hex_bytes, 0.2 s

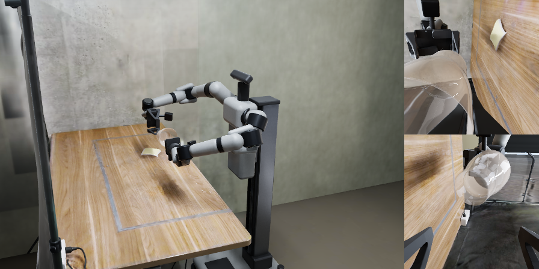R -238 627 1846, 29 19 -94, 6 -98 -18, 89. L -161 672 1683, -38 18 91, 11 98 -15, 5. Base. Camera 849, 0 34 94, 100 0 0

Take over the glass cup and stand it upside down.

81387085F71782C82C0147FD7CC86F8D482F80FFFF800800800
